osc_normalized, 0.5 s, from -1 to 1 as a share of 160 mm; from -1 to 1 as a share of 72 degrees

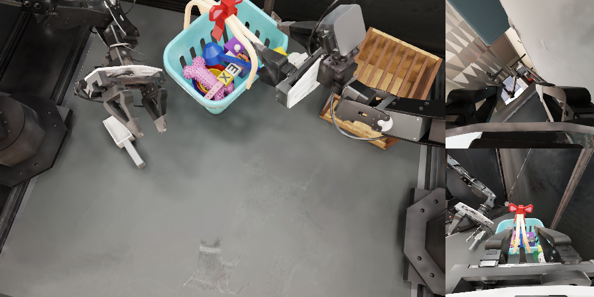R 215 -24 247, 52 83 -19, 85 -53 0, 55. L 45 144 167, -78 -56 -28, 55 -40 -74, 59. Camera -115 -29 700, 28 8 -96, 24 -97 -1

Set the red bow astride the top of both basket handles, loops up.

[0.000, -0.003, 0.013, 0.002, 0.001, 0.000, -0.57, 0.000, 0.000, 0.000, 0.000, 0.000, 0.000, -0.68]
